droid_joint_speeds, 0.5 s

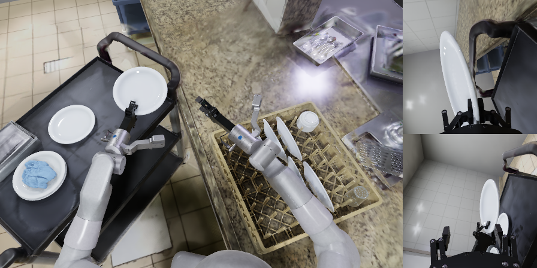R joints 58 15 -54 -82 131 11 -12, 575 161 350, 52 85 5, 25 -10 -96, 70. L joints -10 47 -3 -104 48 7 -36, 580 419 249, 97 6 -23, -23 7 -97, 7. Camera 92 61 1041, 48 10 -87, 21 -98 0

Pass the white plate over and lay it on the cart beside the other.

[0.00, 0.00, 0.00, 0.00, 0.00, 0.00, 0.00, 0.00, -0.09, 0.00, 0.03, 0.16, 0.01, 0.23, -0.29, 1.00]
